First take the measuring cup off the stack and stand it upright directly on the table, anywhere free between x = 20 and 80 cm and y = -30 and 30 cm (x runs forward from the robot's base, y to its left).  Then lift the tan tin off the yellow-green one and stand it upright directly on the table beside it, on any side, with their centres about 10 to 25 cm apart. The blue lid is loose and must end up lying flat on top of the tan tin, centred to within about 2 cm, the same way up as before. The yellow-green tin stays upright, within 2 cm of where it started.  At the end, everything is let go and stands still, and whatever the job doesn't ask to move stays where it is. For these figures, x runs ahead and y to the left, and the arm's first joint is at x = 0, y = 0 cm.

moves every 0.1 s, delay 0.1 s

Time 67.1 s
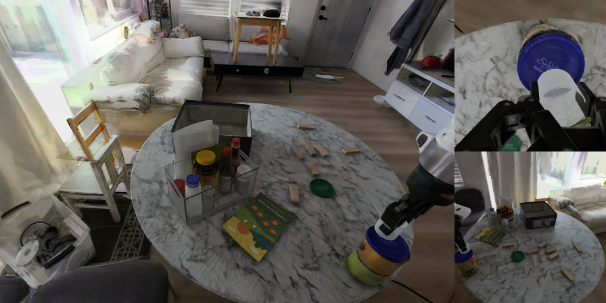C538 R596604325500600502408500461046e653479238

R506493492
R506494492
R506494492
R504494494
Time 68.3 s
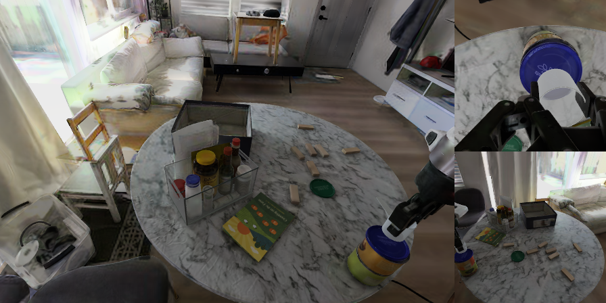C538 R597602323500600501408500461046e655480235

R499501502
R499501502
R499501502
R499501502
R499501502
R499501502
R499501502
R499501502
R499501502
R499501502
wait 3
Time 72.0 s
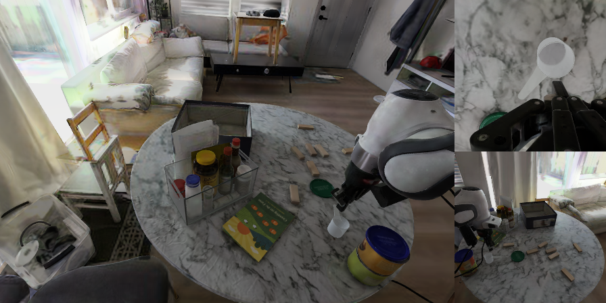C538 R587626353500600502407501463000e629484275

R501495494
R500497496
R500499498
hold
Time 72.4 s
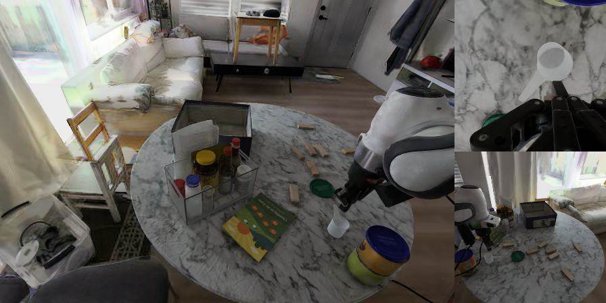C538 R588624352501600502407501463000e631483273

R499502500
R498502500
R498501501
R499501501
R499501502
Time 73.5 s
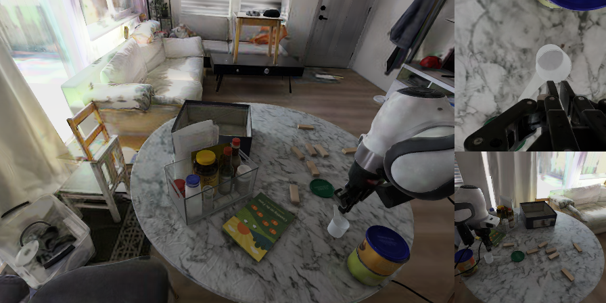C538 R588625351501600501406501465017e631483273

R504505488499515500540
R504505487499516500540
R503511488500515501535
R503516489500513501525
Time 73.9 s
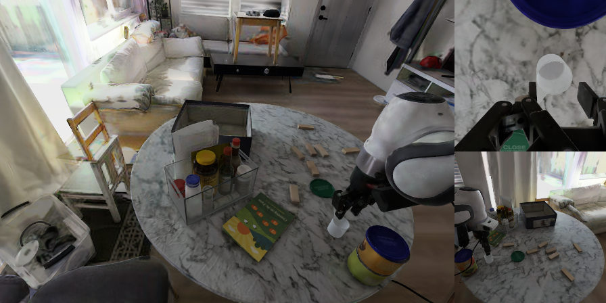C538 R589627348502600499403502477054e631483273

R502526492501509501516
R500534497501506502507
R498535500501504502500
R497534502501503502500
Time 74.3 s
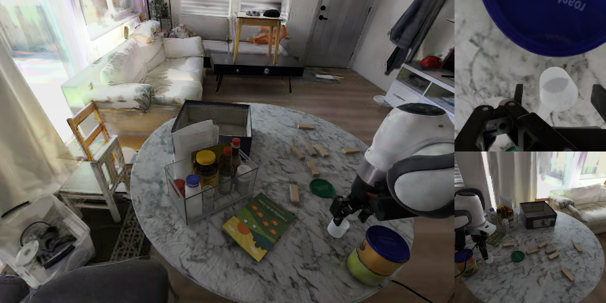C538 R591632345502600498401502484075e629484275

R496524503501503501500
R495515504502502502500
R494508505502502502500
R494504506502502502500
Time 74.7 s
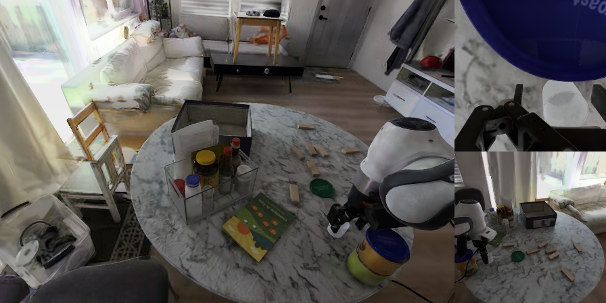C538 R591638344503600498401502485075e626486279

R494503505502502502500
R495503505502502502500
R496503504501502501460
R497503502500502501460
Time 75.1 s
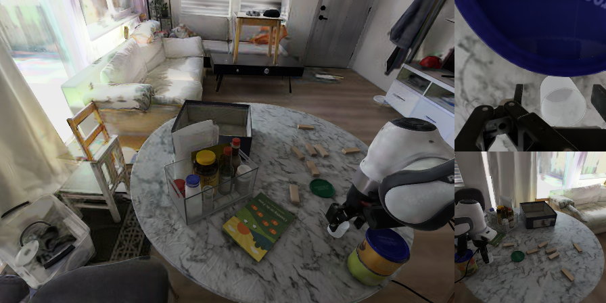C538 R590638345501600499401501485074e626486279

R498502502500501500460
R499501502500501500460
R499500501500500500460
R500499500500500500460
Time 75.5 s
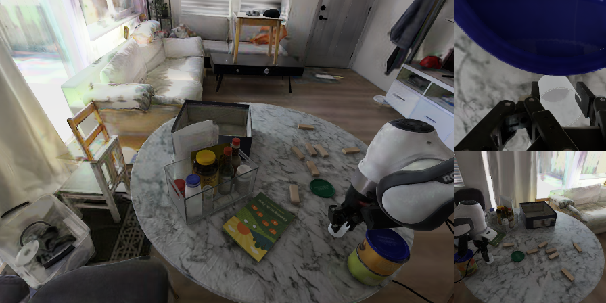C538 R590639345501600499401501487045e626487280

R501493500500500500460
R500486500500500500460
R501481499
R501476498
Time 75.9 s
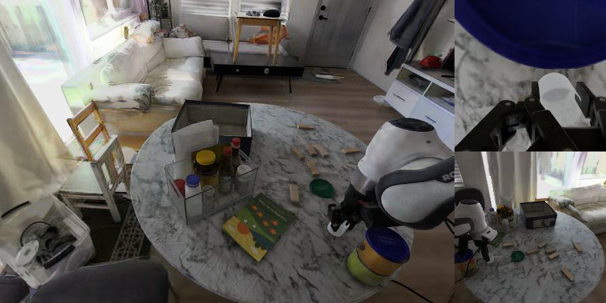C538 R589639346500600500401500487045e626487280

R503478496
R504482494
R505486493
R506489492
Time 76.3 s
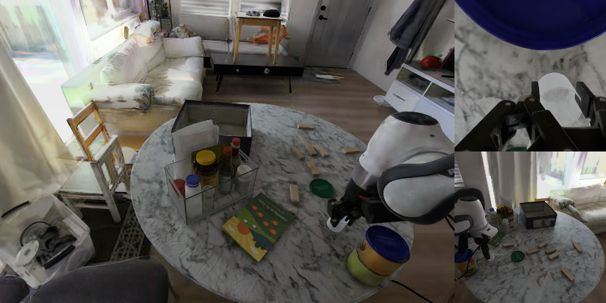C538 R588635347499600501401500487045e627486278

R506491492
R506491492
R506491494
R505493496
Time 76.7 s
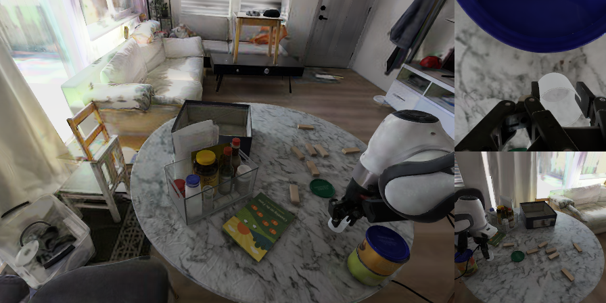C538 R589634346500600500401500487045e627485277

R504496497
R504499498
R503501499
R502502501
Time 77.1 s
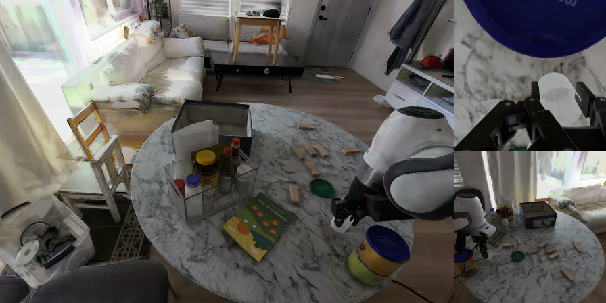C538 R590632345500600499401500487045e629484275

R500502502
R499502502
R499502502
R499502502
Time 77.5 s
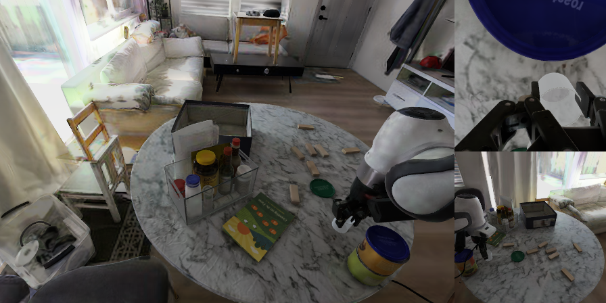C538 R590633345501600499401501487045e629484275

R499502502
R499502502
R499502502
R499502502
R499502502
R499502502
R499502502
R499501502
R499501502
R498501502
R499501502
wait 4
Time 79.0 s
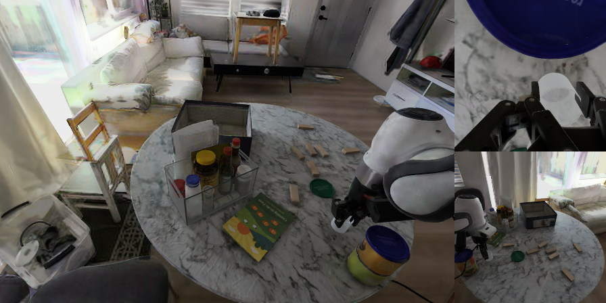C538 R590633346501600500401501487045e628484276

hold
R497500506
R495501511
R493505515501500500490
R493510515
R495515512
R497517508
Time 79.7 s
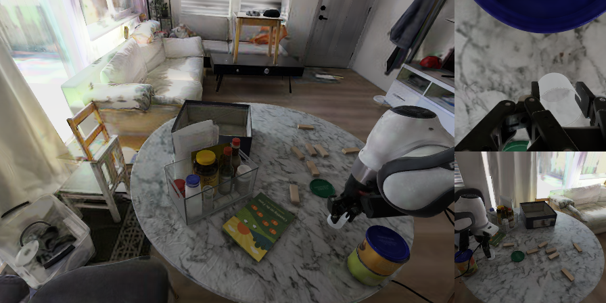C538 R588634349500600501401501487045e627486278

R498517505
R499516503
R499511502
R499506501
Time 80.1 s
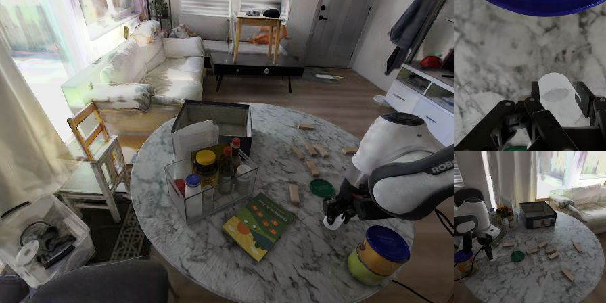C538 R588639351501600501401501487045e624488282

R499502501
hold
R500502499500500501531
R500501499500500501531
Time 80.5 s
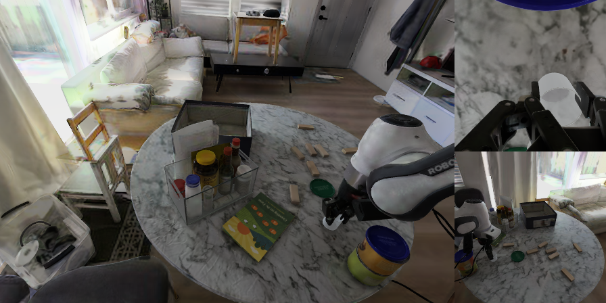C538 R588639351501600501401501487045e624488283

R500501499500500501531
R500500498500500500523
R500499498500500501514
hold
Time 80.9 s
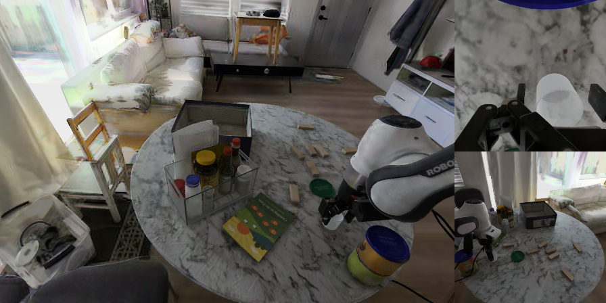C538 R588640351501600501401501487073e624489283

R500498499
R500499498
R500499498
R501499498
R501498498
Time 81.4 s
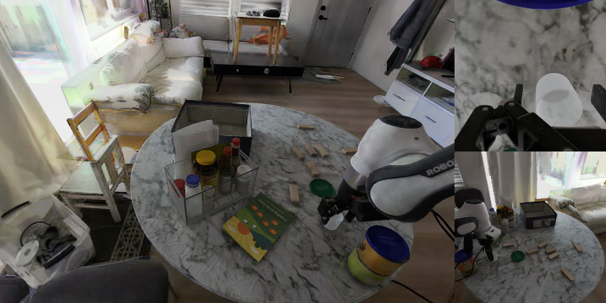C538 R587640351501600501401501487075e624489283

R501498499
R501498500
R501498500
R501498500
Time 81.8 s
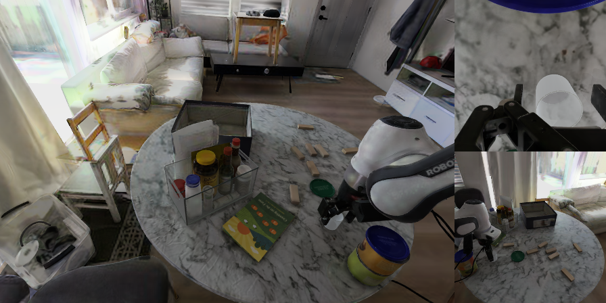C538 R587640351500600501401500487075e624489283

R500498499
R500498499
R500498499
hold
hold
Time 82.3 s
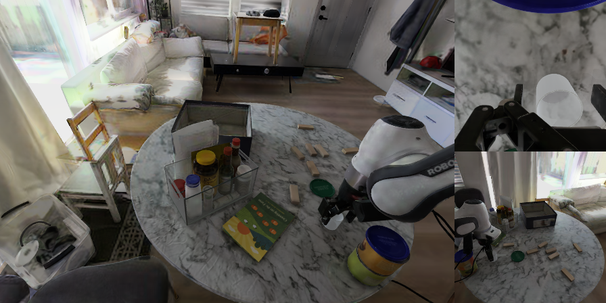C538 R587639351500600501401500487075e624488283

hold
hold
hold
R500493500499500499514
R500485500499500499514
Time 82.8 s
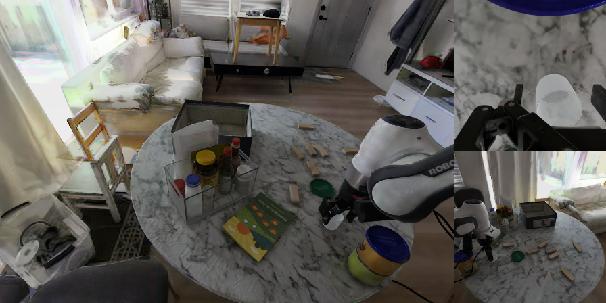C538 R588639351500600501401500487076e624488282

R500467499499499499511
R501451497499498499500
R503433494499493499500
R505421491499489498500
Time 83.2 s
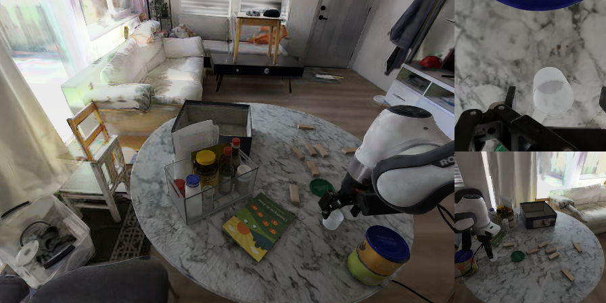C538 R587632351499600501401499486089e628485277

R513424475499484498500
R519433459500482498500
R524457448500483497500
R526478441501485497500
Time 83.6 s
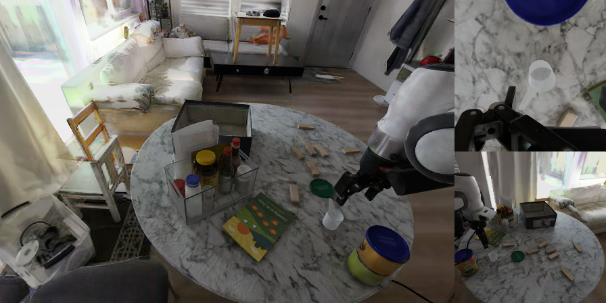C538 R588611346498600500404498473089e638480262

R522493451501489497500
R518499462500492497500
R511500478500495497500
R506499490501496497500
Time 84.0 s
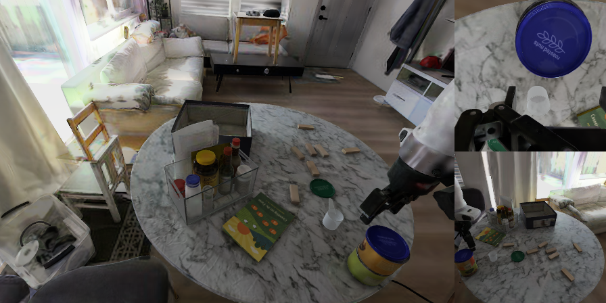C538 R593608332498600500407498463089e647478248

R503498497501497497500
R502498500501498498500
R501498501
R501498502
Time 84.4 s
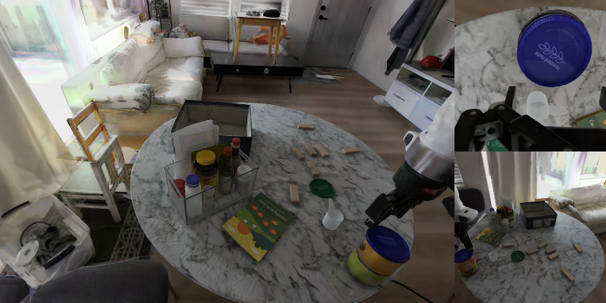C538 R594608330499600501408499462089e648478246

R501498502
R500498501
R500498501
hold
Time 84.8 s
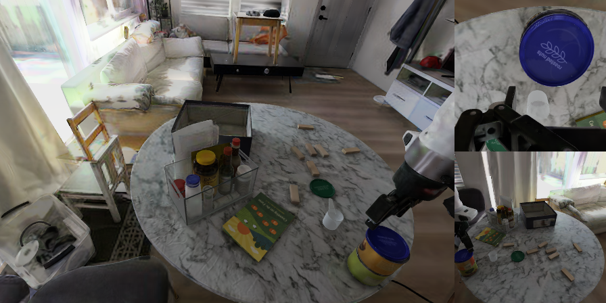C538 R594608330500600502409500460089e649478246

hold
hold
hold
hold
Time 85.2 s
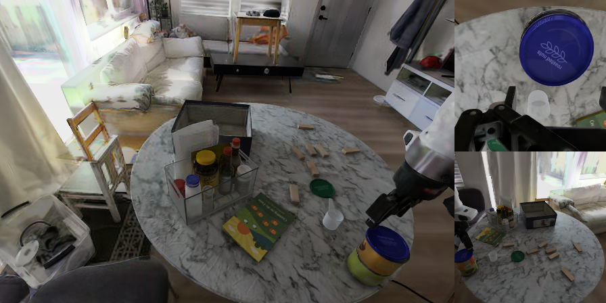C538 R594608330500600502408500460089e649478246

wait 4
R500508500
R500515500
R501529499
R501542499
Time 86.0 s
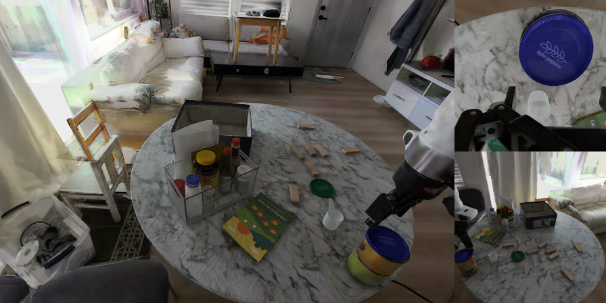C538 R594608330500600501408501461089e648478247

R502547496
R504547492
R506537485
R508527481
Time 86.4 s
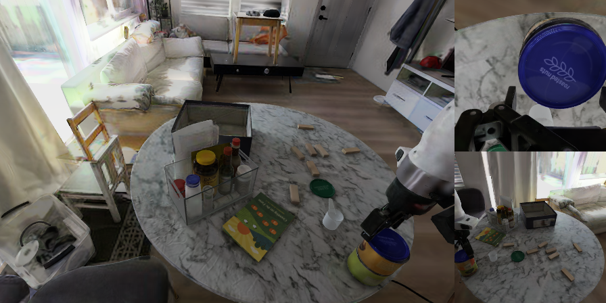C538 R596619328501600500408501461089e644478252

R507517481
R507511483
R504506489
R502502493503500502500
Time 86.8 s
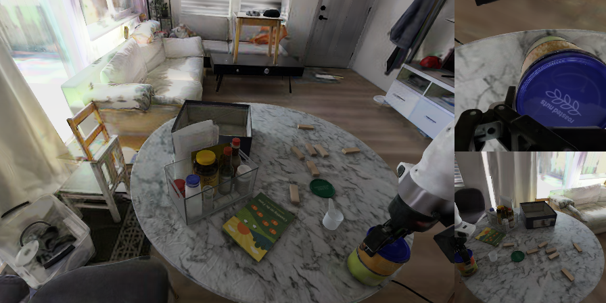C538 R598624323502600498408501461089e643478254

R500500497503500502500
R499500499503500502500
R500500499503500502500
R500501499503500502500
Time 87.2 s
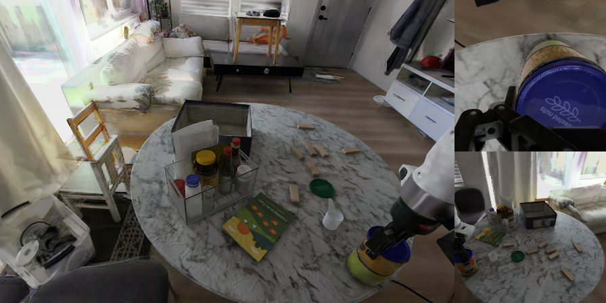C538 R598624322502600499408501461089e644478253

hold
hold
R500499499501500500460
R501499501500500500460
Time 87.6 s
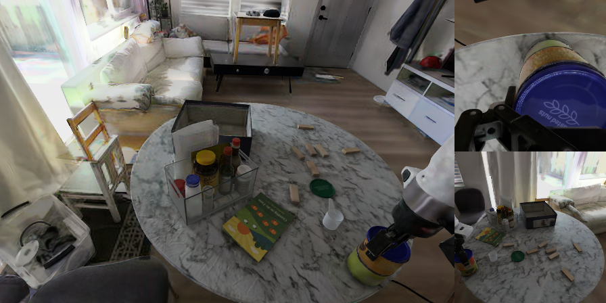C538 R598625321500600501408500461088e644478252

R501499502500500500460
R501500501500500500460
R501500502500500500460
R501499502500500500460
